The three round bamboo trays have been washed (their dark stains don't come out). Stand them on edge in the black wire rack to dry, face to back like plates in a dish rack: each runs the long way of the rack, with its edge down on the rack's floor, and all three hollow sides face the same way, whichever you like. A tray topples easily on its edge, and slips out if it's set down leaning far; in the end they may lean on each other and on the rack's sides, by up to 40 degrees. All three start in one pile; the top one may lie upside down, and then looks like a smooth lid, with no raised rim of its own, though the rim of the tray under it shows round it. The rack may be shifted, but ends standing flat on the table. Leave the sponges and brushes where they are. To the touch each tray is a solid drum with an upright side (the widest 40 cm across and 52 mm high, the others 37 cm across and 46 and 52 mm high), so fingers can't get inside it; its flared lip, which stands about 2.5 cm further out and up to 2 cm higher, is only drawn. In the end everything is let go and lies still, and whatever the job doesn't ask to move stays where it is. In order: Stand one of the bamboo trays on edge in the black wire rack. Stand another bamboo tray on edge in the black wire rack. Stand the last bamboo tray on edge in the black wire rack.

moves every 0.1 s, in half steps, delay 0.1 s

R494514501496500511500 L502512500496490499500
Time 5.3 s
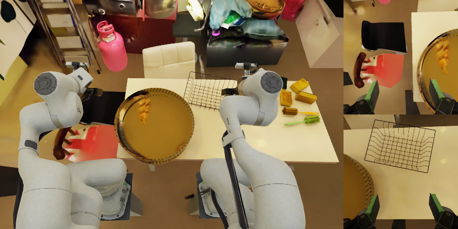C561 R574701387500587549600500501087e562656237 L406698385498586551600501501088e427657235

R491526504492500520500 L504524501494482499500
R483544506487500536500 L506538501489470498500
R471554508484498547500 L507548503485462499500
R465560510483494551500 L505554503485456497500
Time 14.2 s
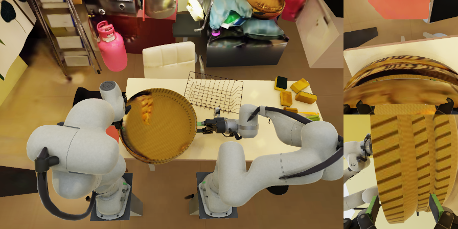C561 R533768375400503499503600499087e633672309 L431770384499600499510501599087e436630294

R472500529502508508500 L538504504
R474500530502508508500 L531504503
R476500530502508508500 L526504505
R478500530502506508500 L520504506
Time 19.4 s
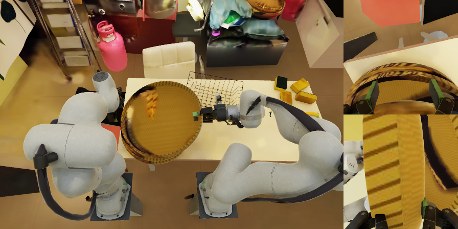C561 R529743380403522501522597501053e615650292 L424764392500600500520500598087e434630296

R515412531498504482490
R517396539498506480490
R517406537501504485490
R522400542502506483490
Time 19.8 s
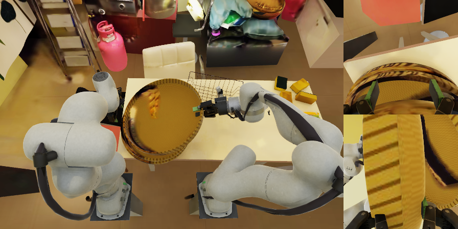C561 R529734382406534501534594498053e607644284 L424764392500600500520500598087e433630297

R527390547502508481490
R532376550503510477490
R532388542504508483490
R536380543506510482490
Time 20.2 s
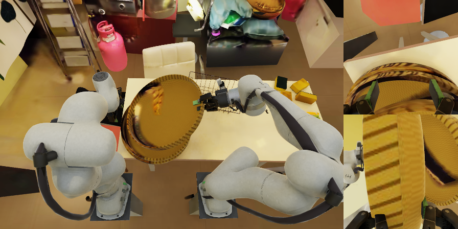C561 R530726387411546503546589494053e601641279 L424764392500600500520500598087e433630297

R540376542506514480490
R543370544505516476490
R545362547504522472490
R550358550504526470490
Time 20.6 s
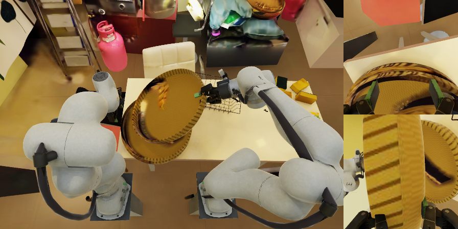C561 R533715393419558507558581489053e595640275 L424764392500600500520500598087e433630297

R547372545505524476490
R551372546505528474490
R554372549502534473490
R549388538503528479490
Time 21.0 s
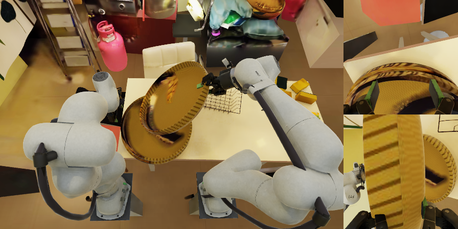C561 R536706398428569513566573481053e591639272 L424764392500600500520500598087e433630297

R551386544503532477490
R556388549501536475490
R562388556498542474490
R563386564496548472490
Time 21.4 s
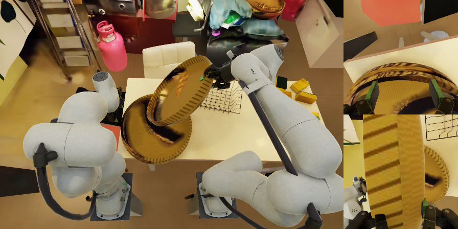C561 R540697403441578521571562466053e585638270 L424764392500600500520500598087e433630297

R565392570494550473490
R567398573492552473490
R568404575492552473490
R568408575492552475490
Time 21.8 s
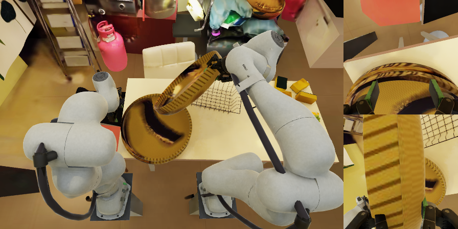C561 R545691410457586527567550446053e579635273 L424764392500600500520500598087e433630297

R568410575493554477490
R566410575491554477490
R568410575491556479490
R568410575492556481490
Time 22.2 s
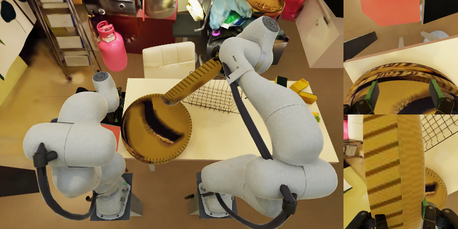C561 R550688417472592526556538426053e572632280 L424764392500600500520500598087e433630297

R568412577494556481490
R568414577494556483490
R569416579494558483490
R569416581492558483490
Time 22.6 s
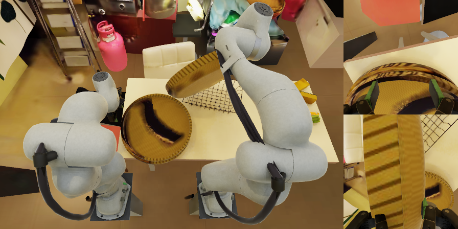C561 R555687424483596523540528412053e568630289 L424764392500600500520500598087e433630297

R570418585493558485490
R571420587493558485490
R572422593493558485490
R573424597493558485490
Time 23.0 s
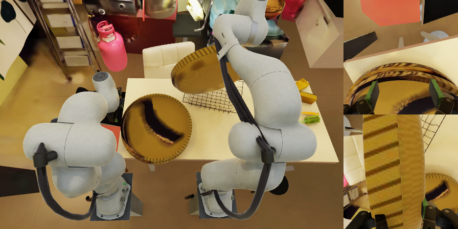C561 R560686433491598515516517403053e565629303 L424764392500600500520500598087e433630297

R569426599495552487490
R566426594497546488490
R562426585499540488490
R553422562504528489490
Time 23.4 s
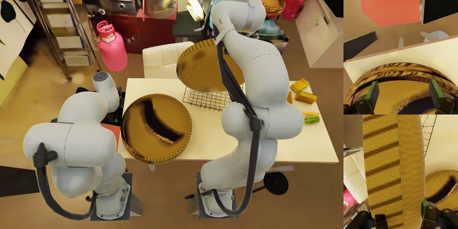C561 R565688443496600507494507400053e563632319 L424764392500600500520500598087e433630297

R547420553506522490490
R541418544508520492490
R537418539509518494490
R535420537511518493490
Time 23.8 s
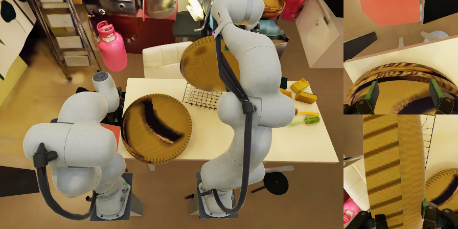C561 R568689450499600503486503401053e562635329 L424764392500600500520500598087e433630297

R533422536511516493490
R528422535511516495490
R528422533509514496490
R527422531510514498490
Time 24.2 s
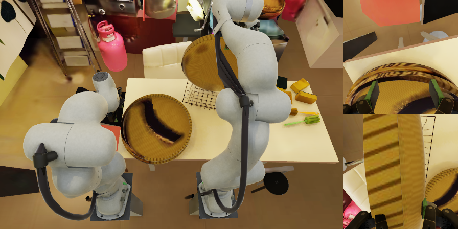C561 R570690453500600501482501402053e562637334 L424764392500600500520500598087e433630297

R525420527512512497490
R523418521514510497490
R520418516513510495490
R519416512514510497490
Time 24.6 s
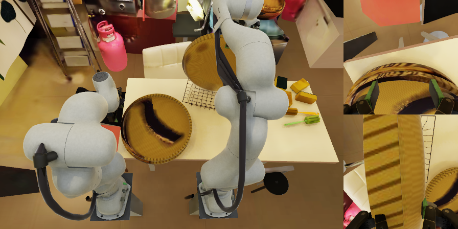C561 R571690455500600500480500402053e562639337 L424764392500600500520500598087e433630297

R519416510514508497490
R519416510514508497490
R517422511514506497490
R510440508512504497490
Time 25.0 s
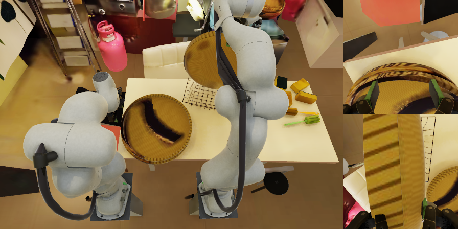C561 R572686456500600502478502402053e562639337 L424764392500600500520500598087e433630297

R503462505508502498490
R498482500
R495496497
R497504495
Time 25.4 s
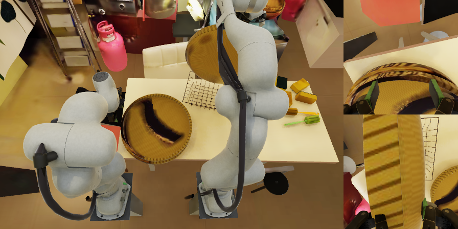C561 R573679457501600506477506403053e562639337 L424764392500600500520500598087e433630297

R499504494
R501504496
R501504496
R501504496
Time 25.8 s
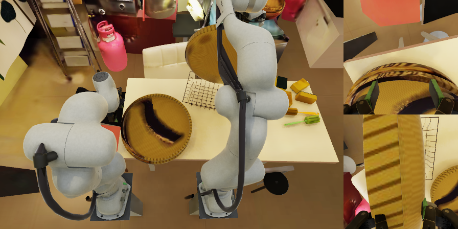C561 R573679457501600506477506403053e562639337 L424764392500600500520500598087e433630297

R501504496
R501504496
hold
hold
hold
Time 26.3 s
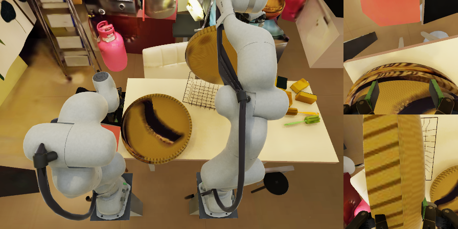C561 R573680456501600505476505403053e562639337 L424764392500600500520500598087e433630297

hold
hold
R501500504
R501500504
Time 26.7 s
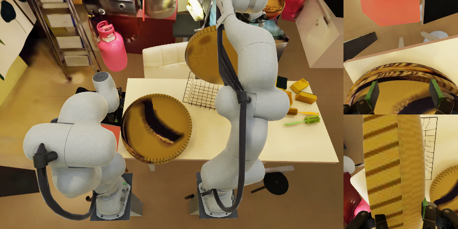C561 R573680456501600506477506403053e562638336 L424764392500600500520500598087e433630297

hold
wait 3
R505520511498500498490 L507498523500510500500
R507538523496500499490 L513498548500520500500
R509558533492500500490 L520516561498526500500
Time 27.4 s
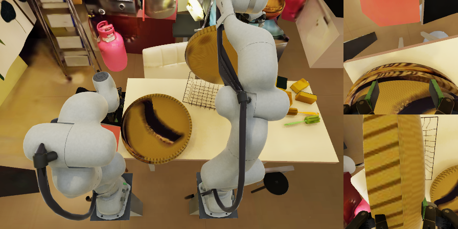C561 R573681456501600506477506403053e562639337 L424764393499600501522500598087e433630298

R512570543492500500490 L525538568498530498500
R510574547492500502490 L528572553495522495500
R508572547493498504490 L527600537494514493500
R504564544495498503490 L526610523494506491500
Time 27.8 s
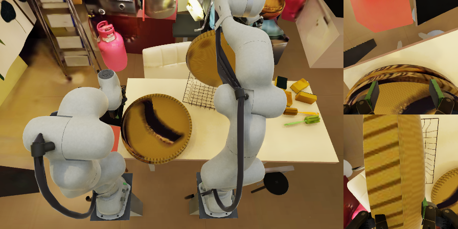C561 R575689459502600502476502403053e561641340 L426766399496600502532499595087e430630304

R503556540497498505490 L526612515494502493500
R500548537 L534588507494500493500
R499544533497498505490 L544566503496500493500
R498538527497498505490 L552540497497500495500
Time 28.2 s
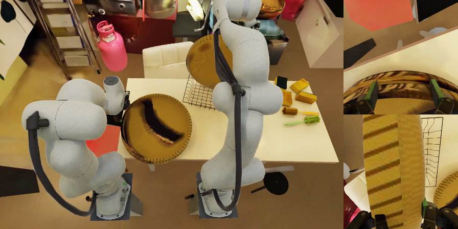C561 R576698463502600500475501403053e561643344 L429780399498600501534500594087e424632317

R497532521499498504490 L558520495
R497526521 L556510494
R496520517 L550508493
R497518513499496506490 L541508491
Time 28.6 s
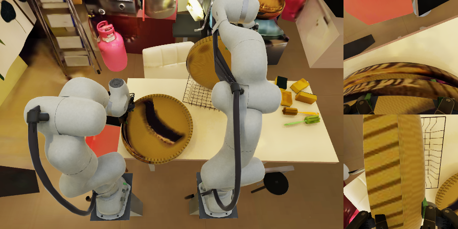C561 R576702464502600500475500403053e561644346 L437782398499600500534500594087e423632320

R496518511499498506490 L533508491
R496516511499498506490 L529508492
R497516513 L527508492
R494516511 L527506492
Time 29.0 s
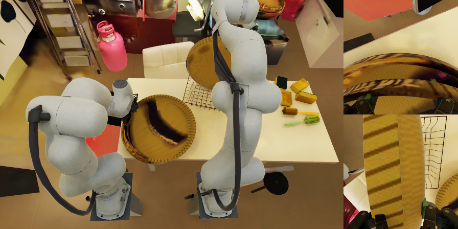C561 R576703464502600500476500403053e561644346 L441783397499600500534500594087e424632320

R494516511 L527506492
R494516511 L523506493
R494514511 L517506494
R496512511 L511506495
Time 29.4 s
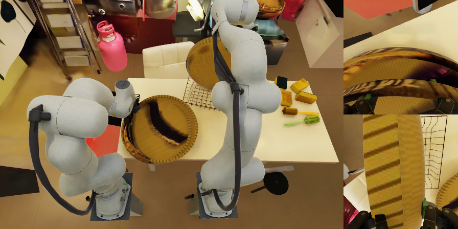C561 R576704464502600500476500403053e561644346 L443783396499600500534500594087e424632320

R496510511 L509506496
R496510511 L507506496
R496508511 L507506496
R498506511 L506504499
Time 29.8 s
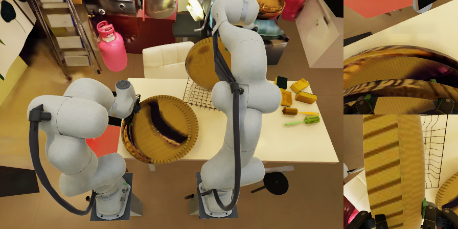C561 R576705465500600499476499403053e561645346 L444783396499600500534500594087e425632320

R500502510 L502504500
R500496508
R499496506 L498504502
R500496502 L498504502
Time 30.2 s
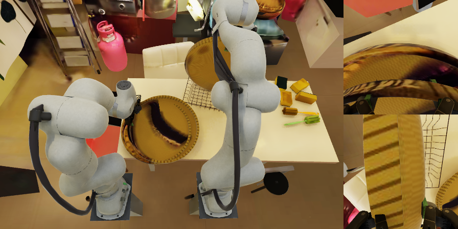C561 R575706466500600500477499403053e561645347 L445783395499600500534500594087e425632320

L498504502
R502496498 L498504502
R501498496
R501498496
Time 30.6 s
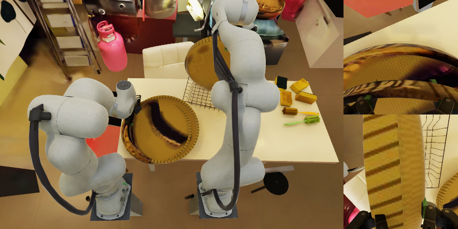C561 R575705466500600500477500403053e561646348 L444783395499600500534500594087e424633320

R499500496
hold
L501498504
L501496504
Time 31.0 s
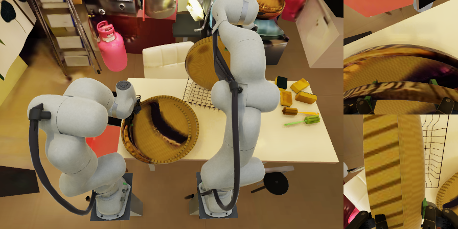C561 R575705466500600499477499403053e561646348 L444784395500600500534500594087e424633320

L501496504
L501498504
hold
hold
hold
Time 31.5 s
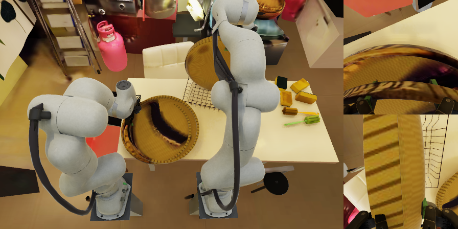C561 R575705466500600499477499403053e561646348 L444784396500600500534500594087e424633320

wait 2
R500500500500500500521 L490484502
R500500500500500500521 L479468505
R500476500504500499521 L471434508
R500450500506500499515 L467402507
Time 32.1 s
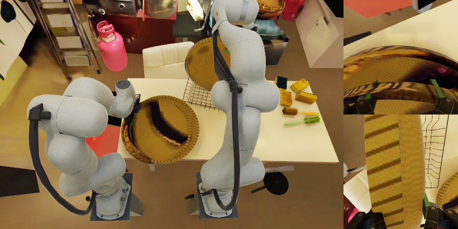C561 R575705466500600500477500403065e561646348 L443783397500600500533500594087e425632319

R500428498511500495511 L464372506
R501412494517500494510 L464352502
R495426466518488496513 L467360497
R493446440516476497505 L476376493
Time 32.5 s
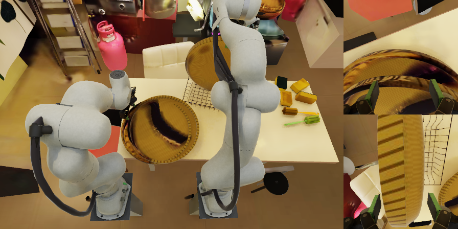C561 R574693468501600507478507403083e561643344 L437766400498600498533502594087e429630308

R491482414512462497500 L492416490503504497500
R491514393509452496500 L506452489503504493500
R490538383509448496500 L514478489502504491500
R488552380511444495500 L516490488500504492500
